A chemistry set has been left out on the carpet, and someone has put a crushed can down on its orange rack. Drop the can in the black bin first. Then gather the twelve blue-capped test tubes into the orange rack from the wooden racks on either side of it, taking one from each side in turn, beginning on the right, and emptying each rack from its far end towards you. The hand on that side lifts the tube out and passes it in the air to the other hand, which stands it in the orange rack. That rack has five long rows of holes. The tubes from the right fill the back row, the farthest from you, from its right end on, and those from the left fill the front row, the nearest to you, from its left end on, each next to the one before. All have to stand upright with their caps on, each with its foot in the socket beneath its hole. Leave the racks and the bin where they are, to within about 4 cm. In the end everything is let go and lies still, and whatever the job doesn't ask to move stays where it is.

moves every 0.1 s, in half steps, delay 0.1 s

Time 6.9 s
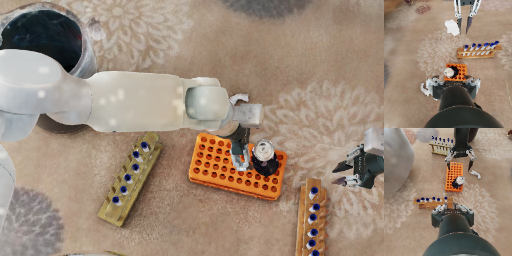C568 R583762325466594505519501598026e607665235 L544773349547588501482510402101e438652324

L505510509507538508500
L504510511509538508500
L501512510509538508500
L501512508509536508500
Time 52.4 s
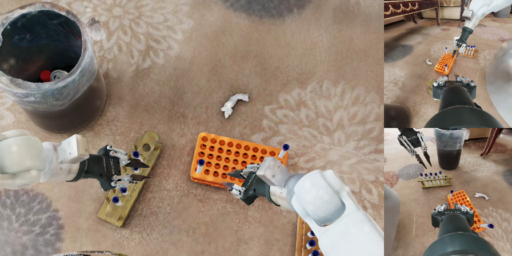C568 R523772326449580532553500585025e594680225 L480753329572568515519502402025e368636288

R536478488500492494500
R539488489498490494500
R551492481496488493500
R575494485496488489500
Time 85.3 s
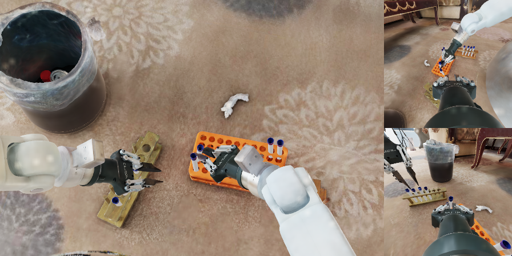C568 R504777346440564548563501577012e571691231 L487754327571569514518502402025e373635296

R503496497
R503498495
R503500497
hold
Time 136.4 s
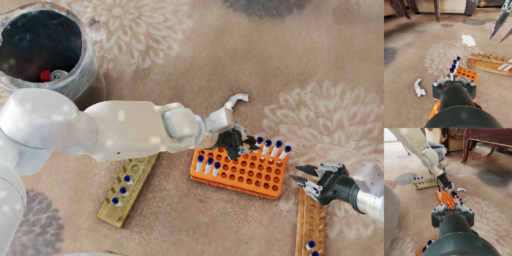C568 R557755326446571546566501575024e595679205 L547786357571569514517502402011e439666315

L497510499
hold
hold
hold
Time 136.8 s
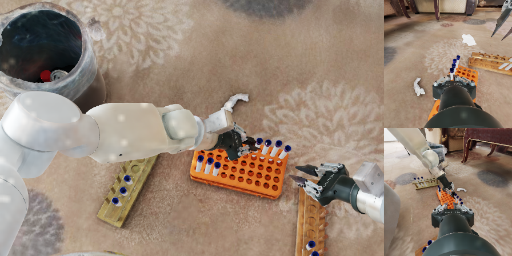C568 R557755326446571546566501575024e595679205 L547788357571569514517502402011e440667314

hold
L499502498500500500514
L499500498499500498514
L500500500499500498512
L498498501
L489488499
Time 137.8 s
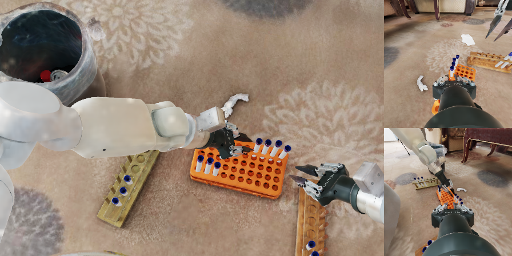C568 R557755326446571546566501575024e595679205 L540782357570570513516502401024e431662317

L430422475499518511500e411434517
L432442474501516510500e424448506
L437458475501514508500
L442468471499514511500
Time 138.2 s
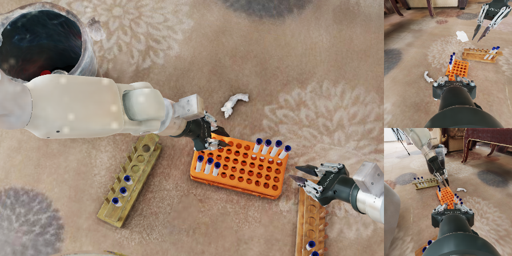C568 R557755326446571546566501575024e595679205 L525770353565576507506504400024e415649321

L435480475499512511500
L434486473499512509500
L429494471499512511500
L430494473501512510500e453480484
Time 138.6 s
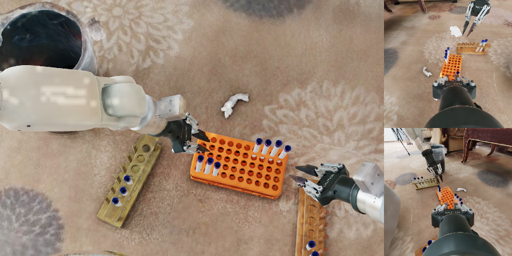C568 R557755326446571546566501575024e595679205 L514766349560580502498504400024e407642321

L432494472501512510500e454482482
L432496472499510509500
L434496472499510509500
L430496473499510511500
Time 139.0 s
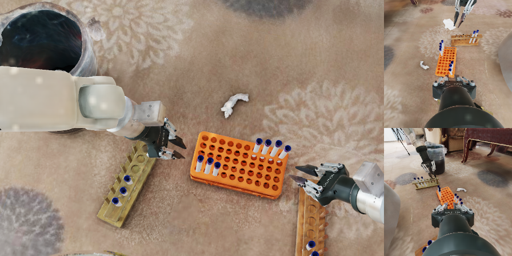C568 R557755326446571546566501575024e595679205 L500766344553584498489505401024e399638318

L431496470499512511500
L432498472501512508500
L430500473501512508500
L430502473499510511500
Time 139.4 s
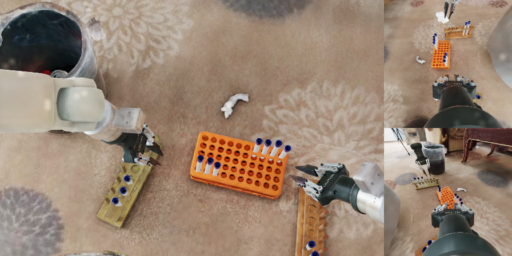C568 R557755326446571546566501575024e595679205 L484766339546589495480505402024e391632315

L463498483500506506500e478496484
L467502484499506504500e480500484
L465506482499506504500
L459508484499506504500
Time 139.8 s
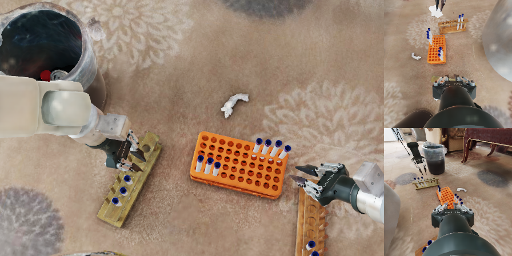C568 R557755326446571546566501575024e595679205 L475766336541591493475504403024e387630312

L467508484499506504500
L473504488
L479504488499502503500
L482504491499502503500
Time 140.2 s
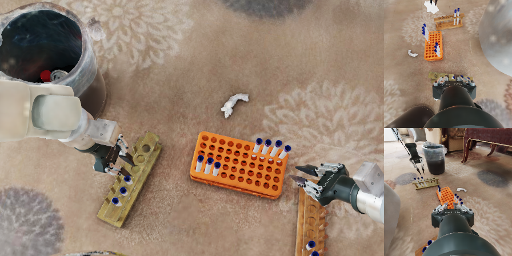C568 R557755326446571546566501575024e595679205 L469768333539592492472503404024e385629311

L485504492499504503500
L483504493
L483504493499502503500
L481504494
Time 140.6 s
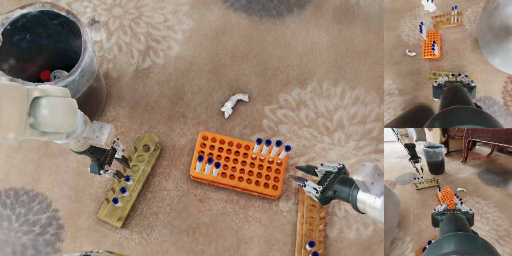C568 R557755326446571546566501575024e595679205 L466768332537592491470503405024e384629310

L488502496
L492502496
hold
hold
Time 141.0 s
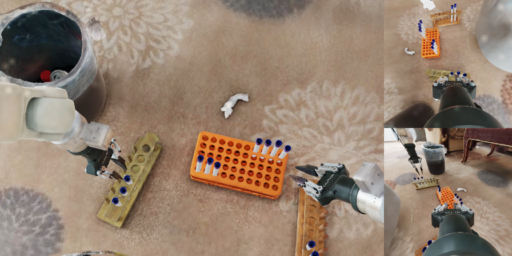C568 R557755326446571546566501575024e595679205 L464769332536593491470502405024e384629310

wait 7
L502510499
L505520496
L511528494
L513528494
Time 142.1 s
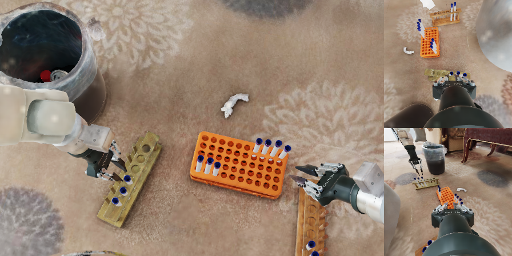C568 R557755326446571546566501575024e595679205 L464771331536593490469502405024e384630310

L511526496
L510524499
L506514500500500500475
L504506501500500500475
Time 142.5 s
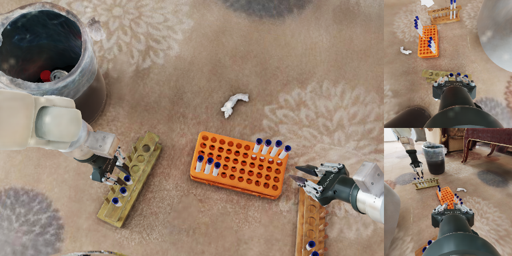C568 R557755326446571546566501575024e595679205 L466776330536593490469502405020e387633312

L505500503500500500485
L505500503500500500486
L505484503500500500486
L503466503500500500486
L505442503
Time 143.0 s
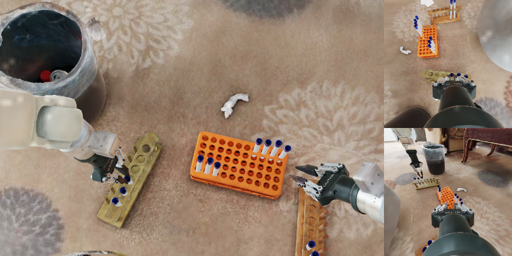C568 R557755326446571546566501575024e595679205 L466775330536593490469501405015e387632312

L504428501
L506434500e466476475
L509434501e468480473
L510430499
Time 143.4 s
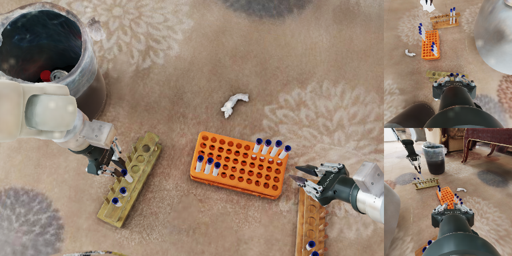C568 R557755326446571546566501575024e595679205 L465763330535593490469501405015e381627308

L513430500
L535444490
L555458482502498499490
L570462475
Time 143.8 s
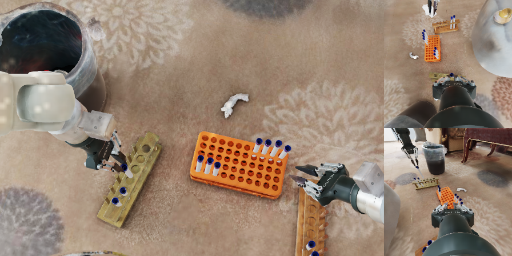C568 R557755326446571546566501575024e595679205 L467752330535593490470501405015e378623305

L575474485
L580488499
L582496504
L550500504
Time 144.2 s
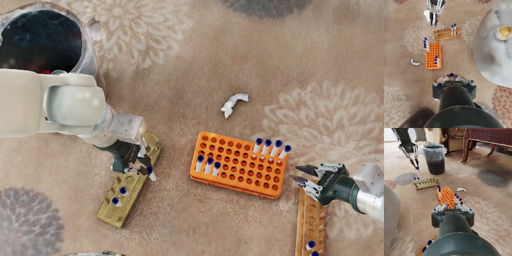C568 R557755326446571546566501575024e595679205 L481748327536593491470502404015e383624310

R496500501 L548500511
R492500503 L559500518500496500490
R489500504 L579496522
R489500504 L549498515
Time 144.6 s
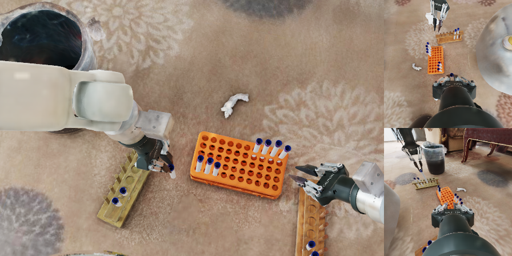C568 R557755326447571546566501575024e594679205 L495748329536593491471502404015e392628317

R480498509 L550500517
R472498511 L561500518
R464496512 L579496522
R475496508 L550498517e549494526
